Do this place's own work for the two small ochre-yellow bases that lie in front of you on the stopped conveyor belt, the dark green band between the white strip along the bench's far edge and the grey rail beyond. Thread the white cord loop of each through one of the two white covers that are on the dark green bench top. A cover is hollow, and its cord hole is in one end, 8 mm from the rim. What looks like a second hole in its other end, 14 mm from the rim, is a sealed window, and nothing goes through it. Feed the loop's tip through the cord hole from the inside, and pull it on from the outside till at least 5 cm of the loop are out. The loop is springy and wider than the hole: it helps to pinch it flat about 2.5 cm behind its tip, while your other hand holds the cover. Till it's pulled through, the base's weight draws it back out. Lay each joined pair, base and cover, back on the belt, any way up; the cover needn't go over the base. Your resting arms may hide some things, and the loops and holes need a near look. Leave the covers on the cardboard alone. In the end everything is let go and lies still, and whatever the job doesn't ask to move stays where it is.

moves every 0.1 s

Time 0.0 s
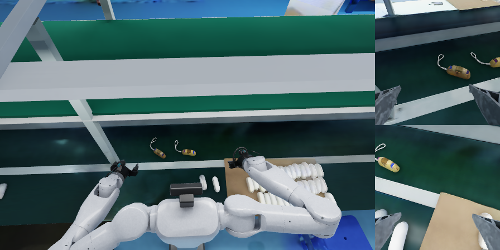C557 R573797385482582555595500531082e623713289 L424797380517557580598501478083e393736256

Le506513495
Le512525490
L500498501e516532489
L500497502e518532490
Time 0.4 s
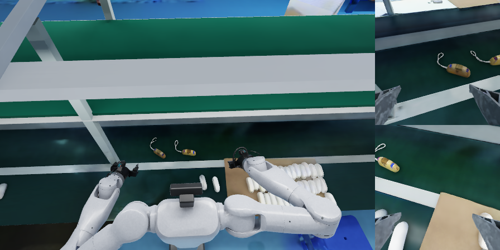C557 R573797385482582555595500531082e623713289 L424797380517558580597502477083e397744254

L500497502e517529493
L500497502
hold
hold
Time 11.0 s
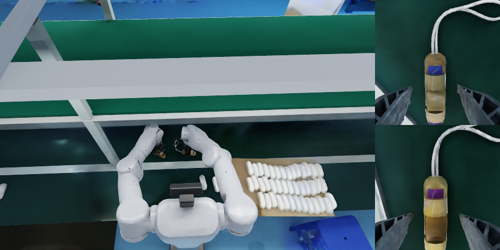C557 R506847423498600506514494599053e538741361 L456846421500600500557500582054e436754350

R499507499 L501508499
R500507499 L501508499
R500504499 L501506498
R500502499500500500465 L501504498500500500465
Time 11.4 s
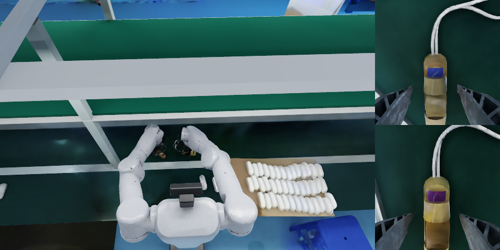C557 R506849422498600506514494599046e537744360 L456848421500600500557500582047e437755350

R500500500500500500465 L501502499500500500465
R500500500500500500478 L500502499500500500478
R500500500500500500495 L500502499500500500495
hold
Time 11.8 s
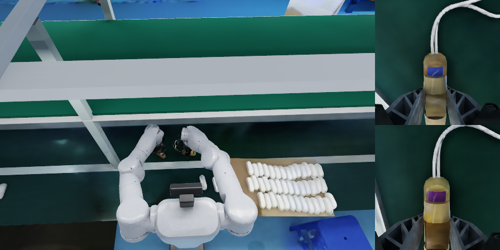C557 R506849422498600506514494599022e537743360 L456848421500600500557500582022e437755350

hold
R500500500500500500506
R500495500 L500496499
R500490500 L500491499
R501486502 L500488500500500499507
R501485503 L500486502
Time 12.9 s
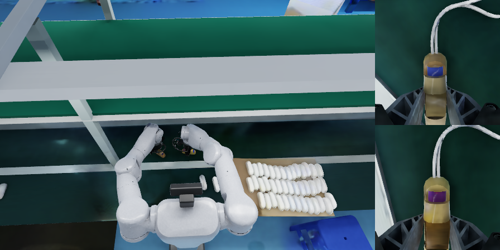C557 R506844422498600506513494599022e540738362 L456844420500600499557500582022e434754349

L500497501
hold
hold
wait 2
R498500500500508501490 L498500501500507500490
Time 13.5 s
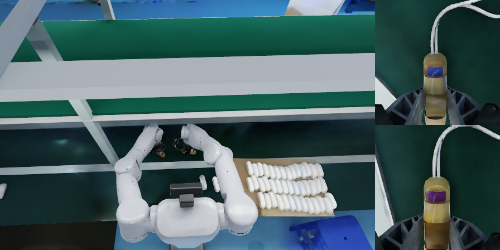C557 R506844422498600506516494599022e540738362 L456843420501600499559500581022e433753350

R496500500500516502490 L495500502501514501490
R495501499500519502490 L492501503501517501490
R495502498500519502490 L493501502501518501504
R495502497499518502490 L492500502501516501500
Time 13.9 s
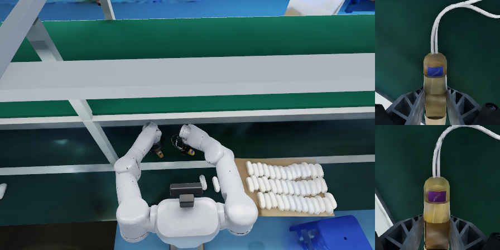C557 R504844423497600507542494591022e542738362 L454843421500600501576499565022e433752350

R495502497499518502490 L493500502501517501490
R495502499500519502490 L492500502501517501490
R495502498500519502490 L491501502500517501504
R495502497499518503490 L491501502500517501500
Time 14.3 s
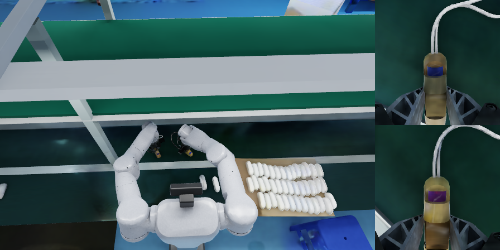C557 R502844423497600509566495575022e543741362 L451843422500600502590499544022e432751350

R494502497499518503490 L493500502501517501490
R495502498499519502490 L494500501501517501490
R494502497499519503490e500502499 L492501501500517501504
R495502498500519503490e500500500 L492501501500517501500
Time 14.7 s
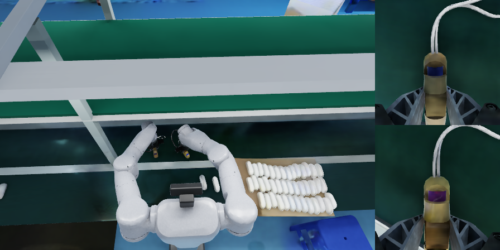C557 R500844422495600508584500554022e544743361 L449843423500600503598499520022e432749351

R498500501501517500490 L493500502501516501490
R495500500500518502490 L493500501501517501490
R494502498499518503490 L491500501500517502504
R495502498499518503490 L488500501500518503500
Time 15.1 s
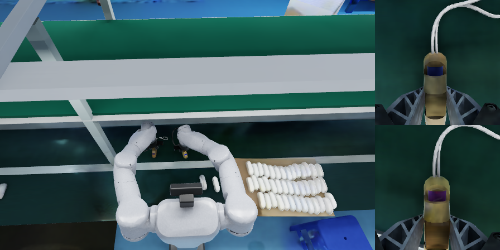C557 R498843422495599510596502529022e545744361 L447843424502600504600499495021e432745353

R495502499500519502490 L487499503501518504500
R495502498500519502490 L490500501500517503490
R494502497499518503490 L493500501500517502490
R495502498499518503490 L493500502501517502504
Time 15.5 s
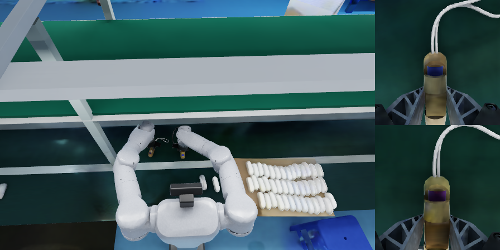C557 R496843422495599511600505502022e545746360 L444843425500600505595501470022e433741354

R496502499500519503490 L492500502501517502500
R495502499499519502490 L493500501500517502490e508491505
R495503498499518502490 L493500502500517502490e509492505
R493503498500519503490 L490499503501517504504
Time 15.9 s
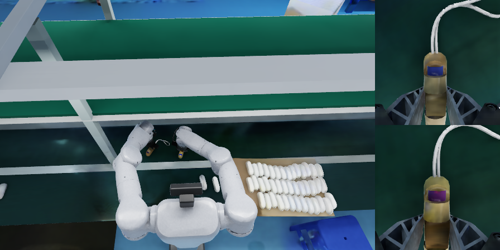C557 R494844423495599512596508474022e544748359 L441843425500600506585503448022e435738356

R493503497499519503490 L491500502501517503500
R494503497499518503490 L494501501500518502490
R494503498499518503490 L493502501500517502490
R493504497499518503490 L493502502500516502504
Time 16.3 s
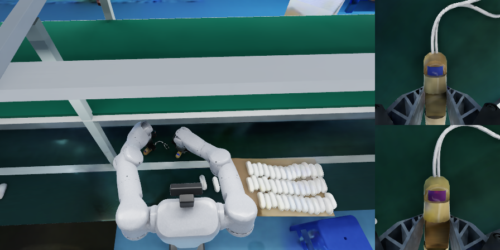C557 R493844422494599513585512449022e544750358 L439843426500600507569505428022e436738356

R494504498499517503490e497513494 L493502501500515502500
R495503497499510502490e498512494 L496503500500510502490
R495505495498510503490 L496504499500509502490
R496504497499512502490 L497504499500511502504
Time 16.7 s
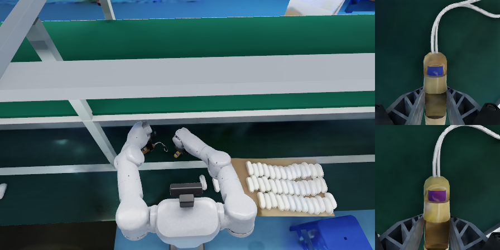C557 R491845422493599514574514434022e543753357 L437844427499600509557508418021e437738356

R496504498500513502490 L496504498500511502500
R496504497499512502490 L496504499500511501500
R495504497499511502490 L497504499499512501500
R496504498499512502490 L495505499499511502500
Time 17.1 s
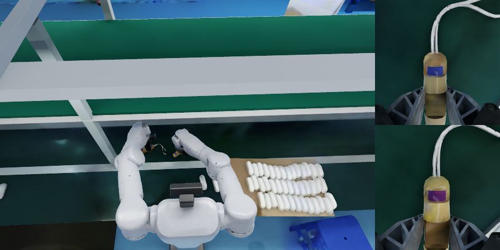C557 R490846422493599514560515422022e542755356 L435845428499600509542509410021e438739356

R497503498500507502490 L498505498500507502500
R497503498500507501490e497509495 L498504498500507501500
R498504499499511502490e495509494 L497504499499510501490
R494506495498513504490 L494504500500511502490
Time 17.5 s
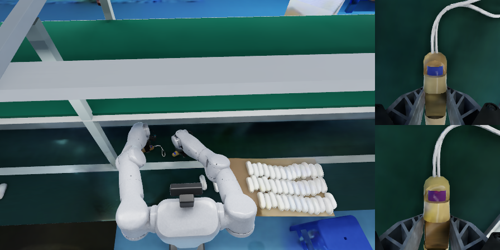C557 R490846422493599515548517414022e541757355 L434846428499600510530509405021e439740356

R497504497499507502490 L498505498500507502504
R498504497 L500505497
R498505498 L499504499
R498505498 L500504499499500500490
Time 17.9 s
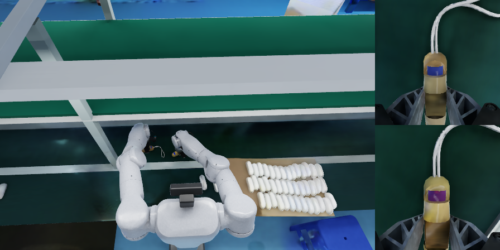C557 R490848422492599515545517412022e540758354 L434847428499600510527510404022e439741356

R498503498500500500523 L500504498499500500524
R498502499500500500523 L500503499500500500524
R499501499500500500516 L501502498500501500516
L501502498
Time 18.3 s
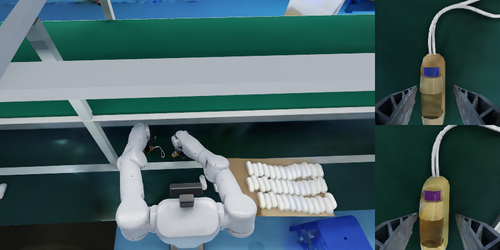C557 R489848422492599515545517412043e540758354 L434848428499600510527509404043e440742356

hold
hold
L500502498
L500501498
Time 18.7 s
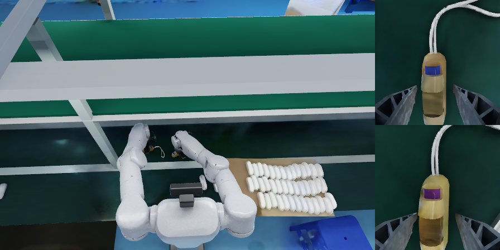C557 R489848422492599515545517412043e540758354 L434848427499600509526509404043e439742356

hold
hold
L498498502
L499499501
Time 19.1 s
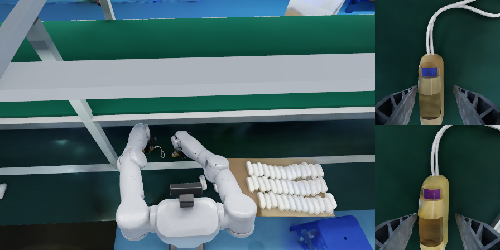C557 R489848422492599515545517412043e540758354 L434848427499600509526509404043e439742356

hold
hold
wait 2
R500494500 L500494500
R500488500 L500488500
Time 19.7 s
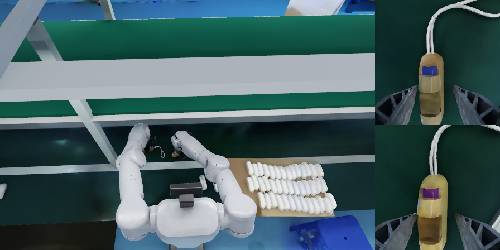C557 R489847421492599514545516412043e541758354 L434846427499600509526509404043e438740356

R500484501 L500484501
R500487502 L500488501
R500487502 L500489500
R499485501 L500487500
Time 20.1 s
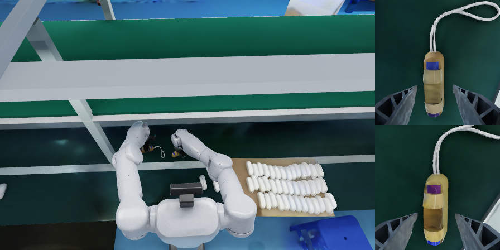C557 R489842421492599514545516412043e544757355 L434841427499600509526509404043e436734357

R499483502 L500485501
R499483502 L500484501
R500483502 L500485500
R499489502 L500490500
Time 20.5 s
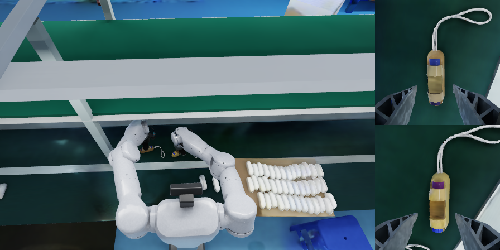C557 R489837421492599515545517412043e547755357 L434836427499600509526509404043e433728357

R502490501500498499516 L503492500500502501500
R505488498499496499516 L505492499501504501500
R506485499499494499510 L507489499502505501500
R508485499499494499500 L507489498501505501500
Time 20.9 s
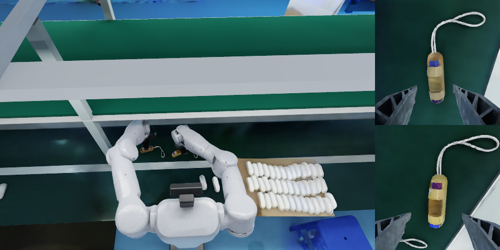C557 R491832420493599512550514415059e550753358 L436832427498599511521511403043e432723357

R507485499499494499500 L507489498501505501500
R507486499499494499500 L507489499501505501500
R505490500500496499500 L504493499500503501500
R507494498500496499500 L506496499501503501500
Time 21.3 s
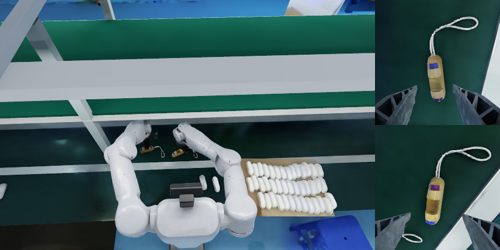C557 R494828420493599511556513418059e554751359 L438829427497599512515513402043e432719357

R511496496499495499500 L511498497501505501500e497496499
R514496496499495499500 L514497497501506501500
R515496495499495499500 L515497498501505500500
R514496495499494499500 L514497497501505501500
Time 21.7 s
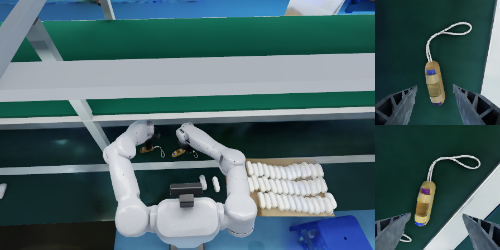C557 R499827417494599509563510423059e559751358 L442828426495599514508515401043e431717356

R514495495499494499500 L515497497501505501500
R511496496499496499500 L513497498500504501500
R512497497499496499500 L512498498500504501500
R513498496499495499500 L513500497501505501500
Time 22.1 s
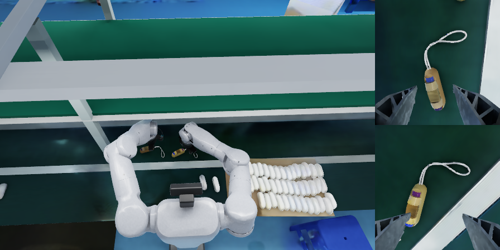C557 R504826415495600507568508427059e564750358 L446827425495599515502516401043e433715357

R514497495499495499500 L515500497501505501500
R514497494499495500500 L515500497501505501500
R514498495499494500500 L515500498501506502500
R515498495499494499500 L515500496501506502500
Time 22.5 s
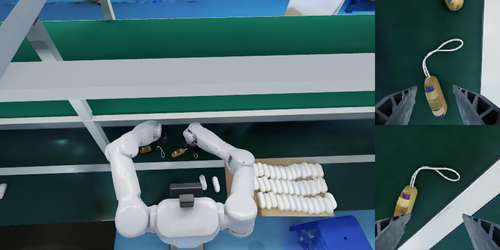C557 R509825413495600505573507433059e569749357 L451827424493598517494517402043e435714357

R512499495499496499500 L512500497501504501500
R512498496499496499500 L511500497500504501500
R513498495499495499500 L513500498500505501500
R514497495499495499500 L515500497501505501500
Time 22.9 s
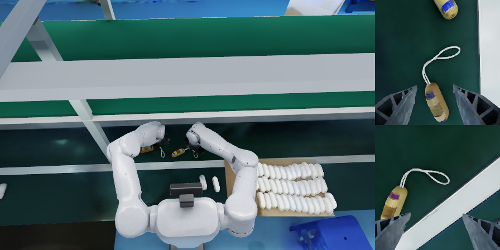C557 R514825411496600503578505437059e574749356 L455827423493598519489518402043e436713358

R514498494498494500500e513492499 L515500497501505501500
R514498495499494500500e513491499 L515500497501506502500
R516497497500495499500 L515500497501506502500e503501501
R512497497499496499500 L513500497500504501500e501502501
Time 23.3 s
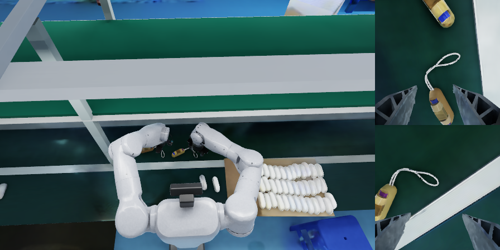C557 R519824409497600501582503443059e579746355 L460827422491597521481519404043e438712358

R512497496499496499500 L513502495500503500500
R512497495499495500500 L513502495500505501500
R514498494499494500500 L516502495500506501500
R515498494499494499500 L516500497500505502500
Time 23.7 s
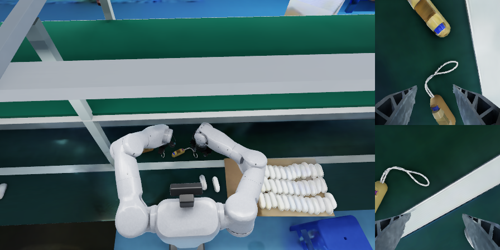C557 R524824407497600499587502450059e582745354 L464827421491597522475519405043e440712358

R515498494498495499500 L516500497501505502500
R514497495498495499500 L516500497501506501500
R512498497499496500500 L513500497500505501500
R511498496499496500500 L513500497500504501500
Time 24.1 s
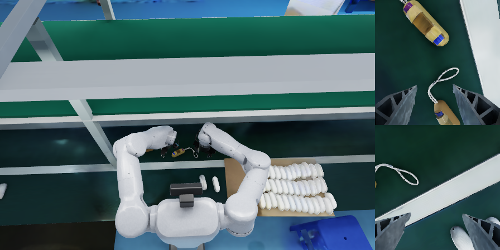C557 R529823405498600497590500456059e586744352 L469828420490597524469519407043e443712359

R513498495499495500500 L514500497501505501500
R514498494499494500500e511490497 L515501497501505502500
R514497495499495500500e510489497 L515500496500505502500
R515496496499495499500 L516501496500505502500
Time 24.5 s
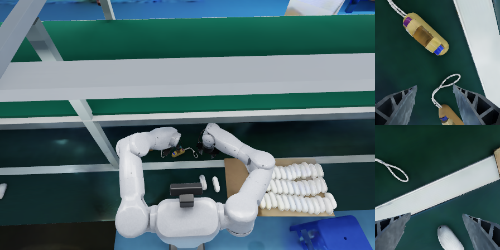C557 R535823402498600495593500463059e590742351 L473828419489596525462519409043e446711359

R514497495499494499500 L515501496500505502500
R512498496499495500500 L513501496500505501500
R512498496499496500500 L512501496500505501500e503502501
R513498495499496500500 L514500496501505501500
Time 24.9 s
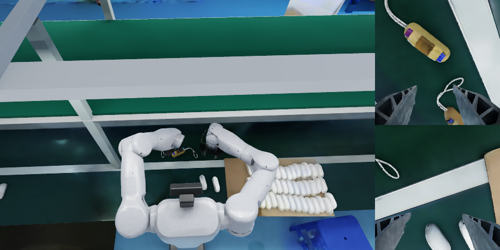C557 R540822401499600493595499469059e593740349 L477827419488595527456519412043e449711360

R513498494499495500500 L516502494500504501500
R514497495498494500500e508490497 L516502494500505502500
R514497495498494500500e508488497 L516502495500505502500
R515497497499495499500 L515502495500505502500
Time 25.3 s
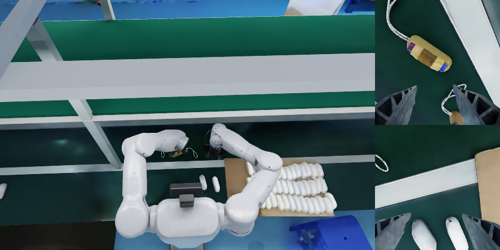C557 R545822398500600490597498477059e596738348 L483828417487595529450519416043e452711360

R512497497499496500500 L512502496500504502500
R511498496499496500500 L512502496500504502500
R513498495499495500500 L513502496500505502500
R514498494499495500500 L514502495500505502500
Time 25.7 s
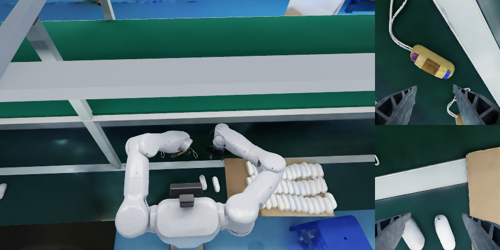C557 R550821396501599488599497484059e599736346 L487828417486594530444518419043e456712360

R514497495499495500500e508488496 L513502495500505502500
R514497495499495500500e507487497 L513502496500505502500
R515496496499495500500 L513503496500505502500
R511497497499496501500 L512503496500504502500
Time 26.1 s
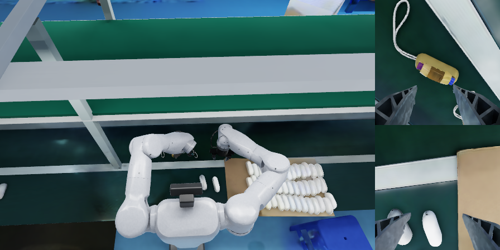C557 R556821394501599487600498491059e602733344 L492828416486594532439517423043e460712360

R511498496499496500500 L512504495499504502500
R513498495499495500500 L512504496500505502500
R514498494498494500500e506488496 L513504497500505502500
R514498495498495501500e505487497 L514504496500505503500
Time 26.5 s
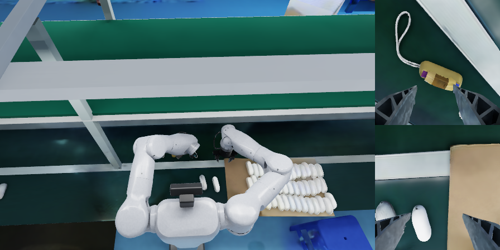C557 R560821391502599484600498499059e604731342 L496829415485593534434516427043e464713359

R515496497499495500500 L514504496500505503500
R515496496499495500500 L514505496500505502500e506509500
R511498495499496500500 L511504497500504502500e503509501
R511498496499496500500 L512506496499503501500
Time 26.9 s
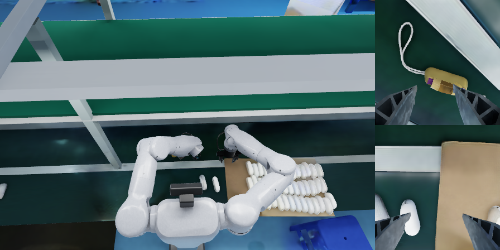C557 R566820390503598482600498505059e606728340 L500830415483592535429514431043e467715359

R512498495499495501500e504490496 L513506498499504502500
R513498495499495501500e503483498 L514507497499505502500
R515496496499494500500 L513507497500505502500
R515495497499494500500 L513507497500505503500
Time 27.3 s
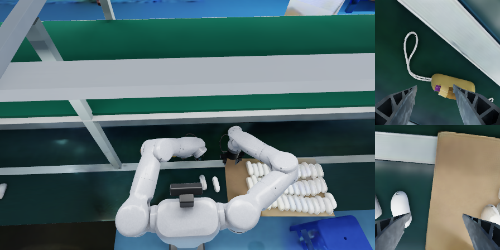C557 R571821386501598480599501513059e606721340 L505832415483592536424511436043e471718359

R516493498499494499500 L513507497500505503500e506514499
R513492501500495499500 L511506497500504502500e502513500
R507494502500497498500 L512508496499503501500
R502496502 L513509499500504502500
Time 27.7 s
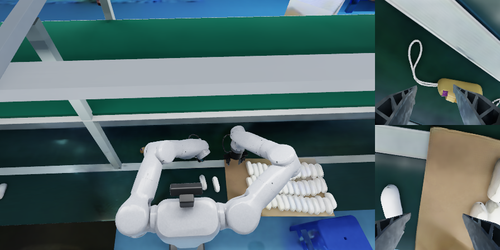C557 R575819386504598479598500517059e603710343 L509834415482591538420509440043e474723358

R499498501 L514510498500505502500
Re493489504 L512510498499505503500
Re491487506 L511508499499505503500e505517497
R501498502 L511508499500504502500e502517498
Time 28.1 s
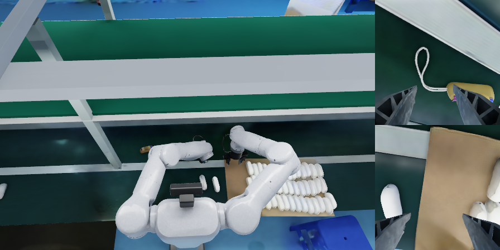C557 R575819386504598479598500518059e601708344 L513836416480589540416506447043e478727357

L510509496499502500500
L508507497499502501500
Re490488505 L508506498499503502500
Re489486506 L507506499499503502500
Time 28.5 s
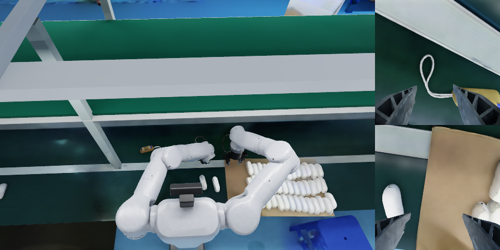C557 R574819386504598479598500518059e600706345 L515839416480589540414504449043e479731355

R502498502 L506506498e500513498
L505506498500502501500e497514499
L505507496
Re488487506 L505506497499501500500
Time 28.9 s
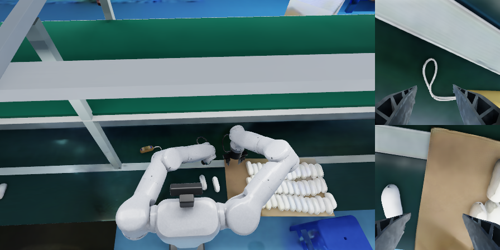C557 R574819386503598479598500518059e598705346 L517840417480589541413503451043e480735355

Re486486507 L505504499499502501500
R503499501 L505505498
L505505498500502501500
L505505498e500511497
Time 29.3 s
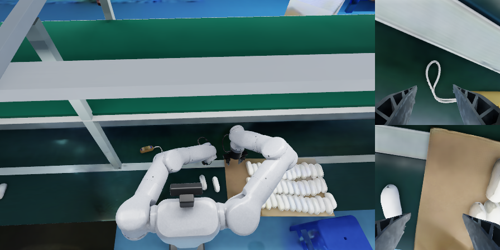C557 R575819386504598479598499518059e595702347 L518841417480588543411502454043e481737354

Re487489506 L505504498499502501500e499512497
Re485487507 L504506496
R502498501 L504505497499501500500
L505505498500502501500
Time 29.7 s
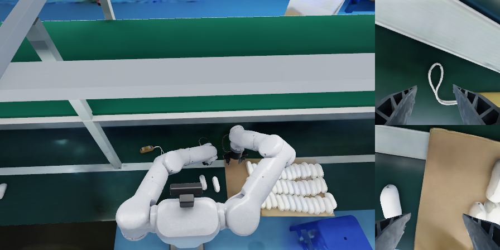C557 R575819386505598479598499518059e592699348 L519843417479588542411501455043e481741353

L506505498
Re489492504 L504504497
Re490492504 L503502497
L502501498
